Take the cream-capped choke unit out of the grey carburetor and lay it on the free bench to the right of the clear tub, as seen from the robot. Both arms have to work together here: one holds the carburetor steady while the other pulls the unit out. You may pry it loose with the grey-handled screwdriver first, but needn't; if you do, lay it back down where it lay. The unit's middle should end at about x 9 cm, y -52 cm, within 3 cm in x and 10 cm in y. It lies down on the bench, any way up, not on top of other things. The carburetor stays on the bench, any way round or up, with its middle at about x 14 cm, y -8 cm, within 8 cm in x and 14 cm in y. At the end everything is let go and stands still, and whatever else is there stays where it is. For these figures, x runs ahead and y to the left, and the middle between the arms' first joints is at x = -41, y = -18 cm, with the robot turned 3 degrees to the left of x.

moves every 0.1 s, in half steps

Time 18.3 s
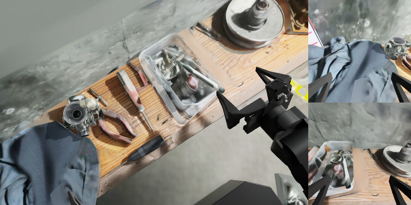C576 R545647297451534581585498552099e618647201 L448648233450535579584498554099e505647126

R471498493500488500500 L500500519497512501500
R445498489500478500500 L502498537496524500500
R448498492500482500500 L493494533496520502500
R451498499500482500490 L487492532497518505500
R441502493498476499490 L499502535494522501500
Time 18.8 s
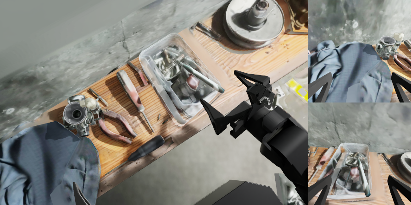C576 R533646294439534571576499565091e616647206 L450648240463538585592499540099e497646129

R435502494499474497495 L494504534494520501500
R435500494500474500490 L491498537494520501493
R435504494499474497490 L495502537493522500493
R439506494499476497495 L493500536494522501500
R437504495498476499490 L492502535496522502500
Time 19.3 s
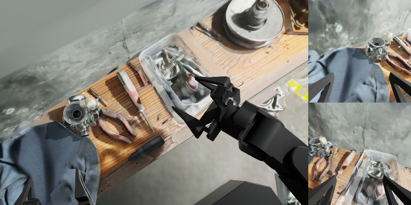C576 R515645290423534555558499582075e611646216 L451647249481541589598500521092e485643134

R437506495499476497490 L492504535494522501500
R437506498499476497495 L491506532493520500500
R436508496498476499490 L492502535493520503492
R436510496498476499490 L493506536494522501492
R438512496499476497500 L493506533493520500500
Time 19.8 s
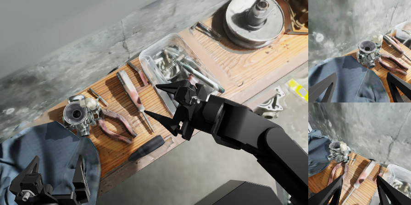C576 R497644286413534535537499593056e603643228 L452648258499545589600501501083e474639142

R437512498499476497491 L489508531492518502500
R433512497497476498490 L494508534494522501500
R436514499497478498495 L493510533496520500500
R443514499497480498495 L489510528494516498493
R453516496497484498495 L492512523493516500493
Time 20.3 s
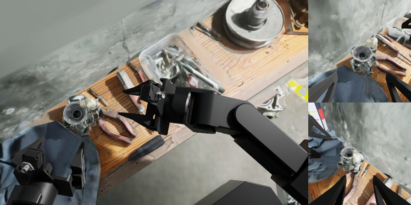C576 R482645284408534517517498599043e595638240 L454649266515549586598501482078e465633151

R461514498498488499500 L491510521494514501500
R469512499498490499500 L489506517496510500500
R477512502497492498500 L488506511496506500500
R481510504498494499500 L492506509497506501500
R483508504498496499500 L495506508498508499500
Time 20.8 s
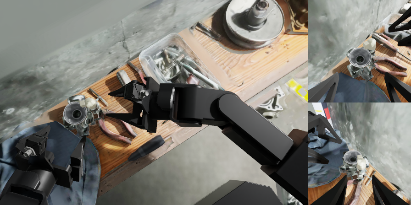C576 R476647284407534509509499600041e590634245 L454651270522552583596500474076e461630156

R484508502498496499500 L492506509497508501500
R483506501498494499500 L489504510497506501500
R484508502498494499500 L491502511497506501500
R483506504 L492504509497506501500
R491506503 L490502505
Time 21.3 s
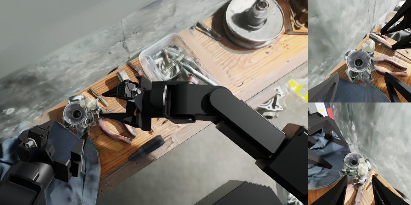C576 R473648284406534505505500600041e587632247 L455652273528553580594500467076e458627160

R494506501 L490500501
R498502503 L493500500
R498502503 L494500498
L494500498
L494500498
L494500498
L494500498
L494500498
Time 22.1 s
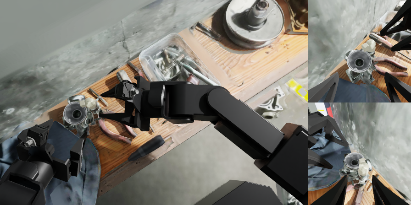C576 R472648283406535504505500600041e586632247 L455652273529553580594500466076e458626161

L494500498
L491500499
L491498499
L494498501
L497498501
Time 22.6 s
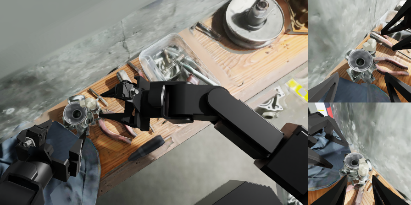C576 R472648284406535504505500600041e586632248 L454652273528554580594500466076e458626161

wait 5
R487506506500496500500 L504506517500498500500
R475512513500494500500 L508514532500496500500
R480512516 L513514528
R486514507 L526512529500500496500
R486518500499498497500 L528514530
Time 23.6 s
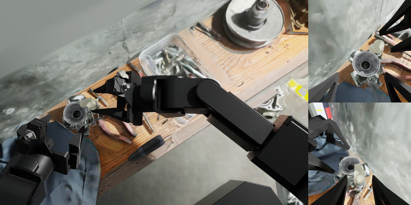C576 R468650286406534502502500600041e581628251 L453655277525554580595501469076e458625164

R482516498498496499500 L525514531501498498500
R484506502 L523510527
R492508505 L525506521
R494510501499498497500 L522506521
R491510499 L522506521502500497500
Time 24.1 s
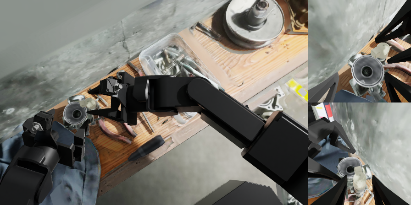C576 R465652286406535500500500600041e578626253 L454657280524554581596501471076e459625167

R488506500 L524508522
R491504499 L524510518
R497504498500498500460 L519504515499500497460
R502504501500498500460 L518500512499500497460
R502502504498500499475 L518496512501502498460
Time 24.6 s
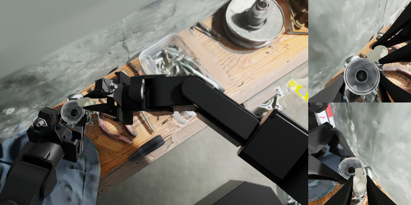C576 R463652286406534499499500600022e576625254 L455658282524554581596500472051e460625169

R503502499498500499480 L513496509501500498460
R503502499500500500480 L513496509501500498460
R503502499500500500480 L513496509501500498460
L513496509
L515496510
L515496510
L513496509
L513496509
L515496510
L513496509
L513496509
L515496510
L513496509
L516496508
L513496509
L516498508
R503498502 L511520498498500496490
R506498506 L509542487496500495490
R513498513 L497560475493498493490
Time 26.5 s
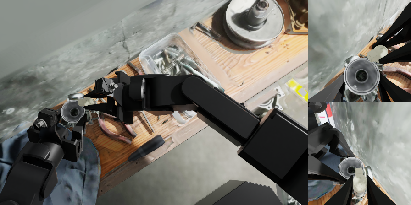C576 R463652286406535499499499600022e576625254 L456658283525552582596500471051e460625169

R519498522 L485570464487494494490
R530502534 L475568458484492495490
R540502549 L464566453483490496490
R549502560 L461568453483490496490
R558504573499508497490 L457568453482488498490
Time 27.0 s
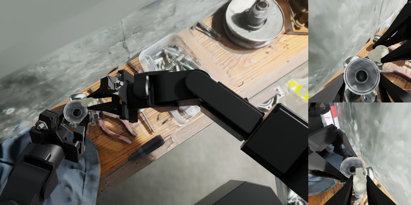C576 R466651286406533493493501600022e578624256 L456658282528549582595498470051e460625169

R570504579502510497490 L462568456481488500490
R575508579502512494490 L476566460481492500490
R562498545499514494490 L508556477486498500490
R544486521499516497490 L526546489486500500490
R524478499500508504490 L530546491486502500490
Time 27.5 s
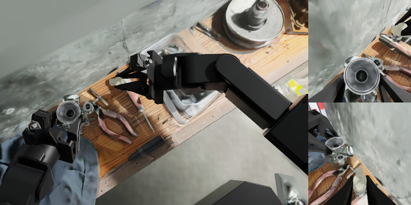C576 R479653298408539502502500600022e588624258 L453659282524551582596499473051e459625169

R522478502501508503490 L529534495491502499490
R527474517501514498490 L529526500493504500490
R529474514500514500490 L531518503494504501490
R523478508502510501490 L533514505
R515482507501506503490 L533512505
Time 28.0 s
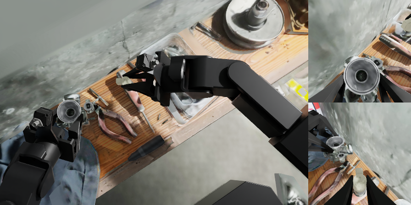C576 R484650297409542508509500600022e592628253 L453658282523554581596500473051e459625170

R521476511500512500490 L529502507501504498490
R531474515499520494490 L527490510
R522474507502512501490 L524492511
R508478503501504506490 L522496510
R506488509 L524500506
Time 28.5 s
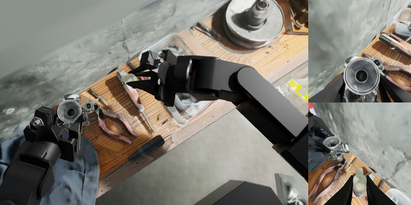C576 R487648298412545515516500599022e594631251 L454658282522554581596500473051e459625170

R506490509 L523500508
R506490509 L523500508
R506490509 L523500508
R506490509 L523500508
R504494505 L524500506
R503498502 L523500508
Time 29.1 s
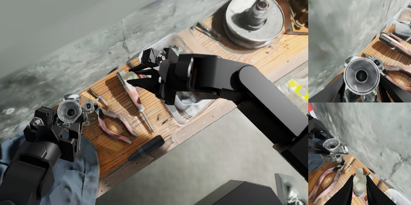C576 R487646299411544515517500599021e594631251 L454658282522554581596500473051e459625170

L523500508
L523500508
L523500508
L523500508
L523498508
L523498508
L523498508
L523500508
R528492508497506491490 L523500508503502499530
R556484517492512483490 L522500507503502499530
R549476517498510492490 L518498505501502498526
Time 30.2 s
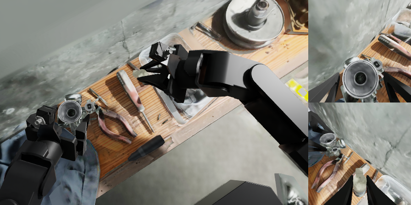C576 R494646301416551518523503597021e598632250 L454658283523554581596500473076e460625170

R547478516499508490490 L517498504501502498507
R555486511492510483490 L516498505
R565484518494512484490 L516498505
R569486523495514482490 L516500505
R568490520495514482490 L516498505
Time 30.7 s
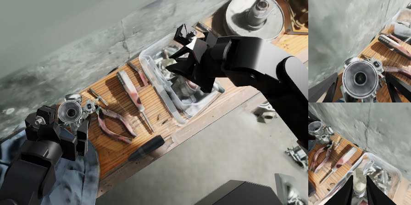C576 R510643306428566523534505594021e605632249 L454658283523554581596500472079e460625170

R563490517494512484490 L516500505
R565494518494512484490 L513490494
R568498520493512481490 L510480485
R566500519493512481490 L505474477
R566504519495512482490 L496474469
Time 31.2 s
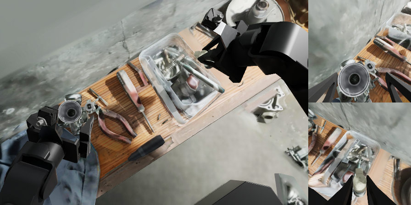C576 R528644311443579525545505589021e612630250 L457654281525554581596499471079e461626168

R566508519492512483490 L484472461
R566512519490514482490e542478515 L481472459
R565518521491514480490e546472520 L484472461
R568526516495510475490 L489472462
R556528513491510480490 L487474461
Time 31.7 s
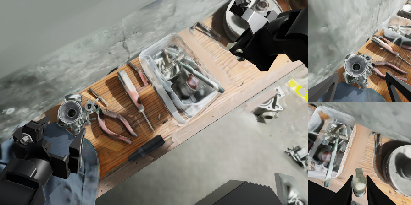C576 R544646316459587525556503582021e621625253 L454648274525554581596499471079e460627161

R553544510491510480490 L487476465
R558558514490512479490e535472516 L487480468
R561564513488512478490e537468519 L491484473
R553572510492504483490 L493494481
R535576508495502492490 L496500488
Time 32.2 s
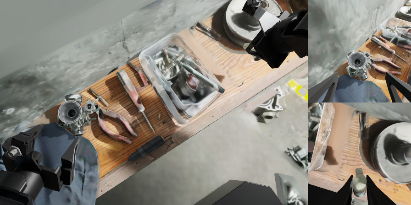C576 R557655320470592524563500578021e629621255 L453643269524553581596500471079e459628156

R525580497493502493490 L497502491
R519574493493502493490 L497502491
R508548498496500495490e505492508 L497504491
R505534496497500493490e505488510 L497504491
R508522498497500493530 L497504493
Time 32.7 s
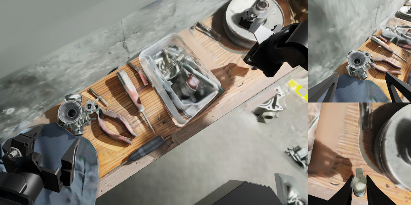C576 R559666318472594522563501578023e630621254 L453643268524553581596500471079e459628156

R507512504498500496530 L496502495
R505512503498500496525 L496502495
R505512503498502496506 L496502495
R503510502 L498502496
R503510502 L498502496
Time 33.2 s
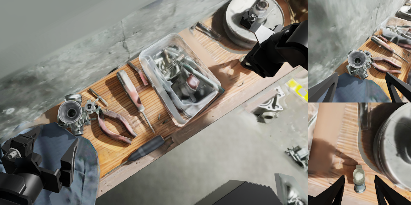C576 R559666318472594522563501578050e630620254 L452644268524553581596500472079e459628156

R502510504
R507480500501500498508
R509454497501500498508
R503454499
R504458498509498508509
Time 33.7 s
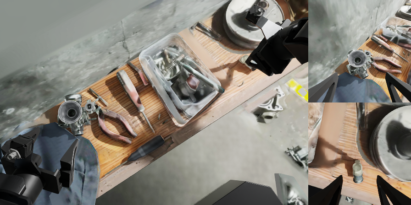C576 R560659318472593523563500578059e633619255 L452644268524553581596500472079e459628155

R510466488508500513509e540484490
R519468486510500511505e547480490
R519474489509498504500
R501484487505496503500
R499490487502498504505
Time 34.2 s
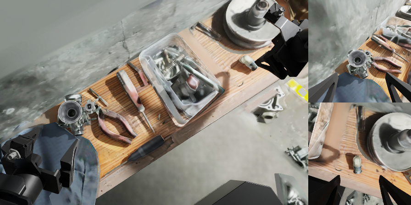C576 R564653316466590528563500577066e641616252 L452644268524554581596500472079e459628155

R503490492504500505505
R507490493
R510492492502500504500e523486498
R506488494504500505500e523484498
R513492492504498500500
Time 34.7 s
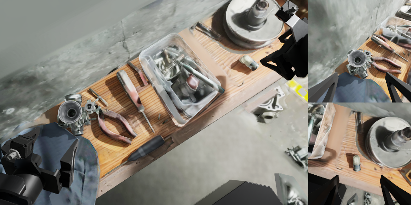C576 R566649315462587532564500577069e645614251 L452644268524553581596500472079e459628155

R500502488
R498508492
R498504499
hold
hold
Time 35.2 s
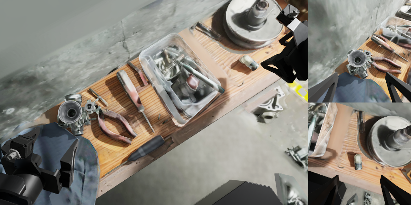C576 R566649314461587532564500577069e646614250 L452644268524553581596500472079e459628155

hold
hold
hold
hold
hold
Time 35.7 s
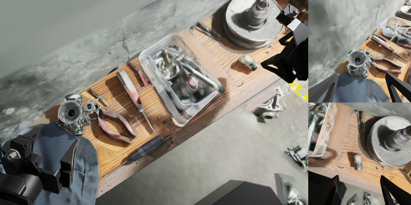C576 R566649314461587532564500577069e646614250 L452644268524553581596500472079e459628155

hold
hold
hold
hold
hold
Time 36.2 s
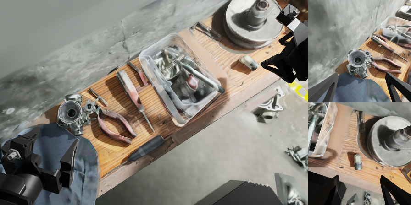C576 R566649314461586532564500577069e646614250 L452644268524553581596500472079e459628155

done
